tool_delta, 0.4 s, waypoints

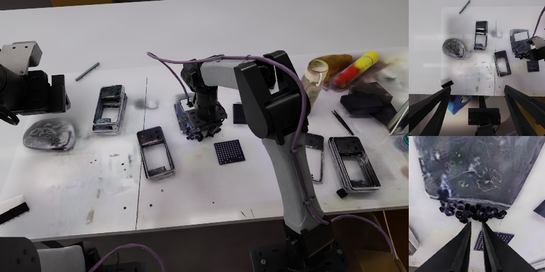R 6 674 517, 1 100 0, 92 -1 40, 17. L -315 381 356, -6 88 47, 99 0 12, 90. Camera 702, 0 80 60, 100 0 0

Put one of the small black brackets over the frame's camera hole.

R501498490501502497501
